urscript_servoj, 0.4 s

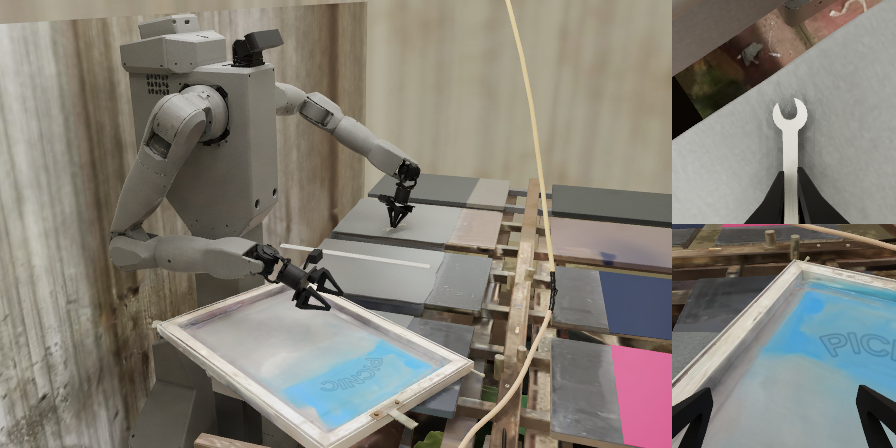R joints 31 -3 -3 125 -5 -27 0, 445 -242 115, 92 0 -38, 0 -100 -2, 89. L joints 4 79 -33 -80 -5 -39 66, 378 593 27, -16 -31 -94, -87 49 -1, 8. Camera 980 -1645 873, -33 88 -34, 94 35 0
servoj([0.5411, -0.0500, -0.0472, 2.1901, -0.0876, -0.4724, -0.0071]) # right
rq_move(2) # right
servoj([0.0673, 1.3762, -0.5766, -1.4006, -0.0878, -0.6789, 1.1497]) # left
rq_move(232) # left

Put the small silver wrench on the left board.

servoj([0.0727, 1.3542, -0.5724, -1.3826, -0.1060, -0.6933, 1.1442]) # left
rq_move(255) # left
